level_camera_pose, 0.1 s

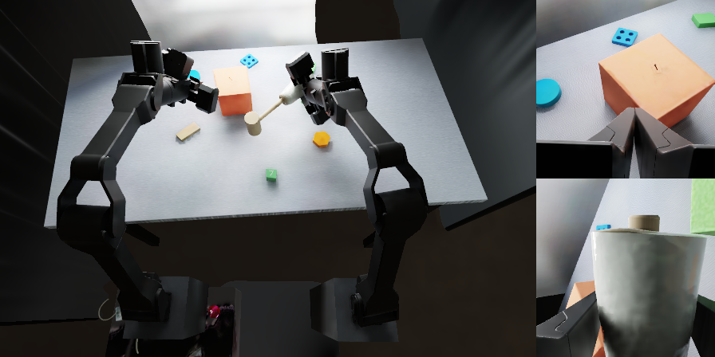R 75 666 558, -41 60 69, 47 79 -40, 44. L -184 628 536, 38 62 69, 88 -1 -47, 0. Camera 795, -1 92 39, 100 1 0
R519666389459560569547579460044 L454657384538562569588499453000

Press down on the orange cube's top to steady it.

R519665390459559569546579459000 L454657385538561569588499452000
